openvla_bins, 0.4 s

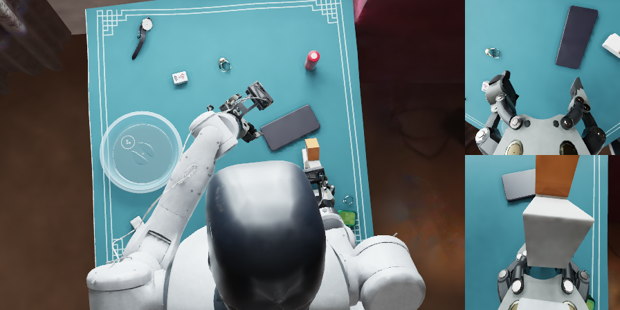R 220 61 1651, -13 -67 73, 98 -21 -2, 30. L 39 -100 1600, 34 -24 91, 63 78 -3, 107. Camera 1677, 0 -15 -99

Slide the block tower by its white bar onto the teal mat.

131 140 132 128 128 128 0 163 136 141 115 122 160 225
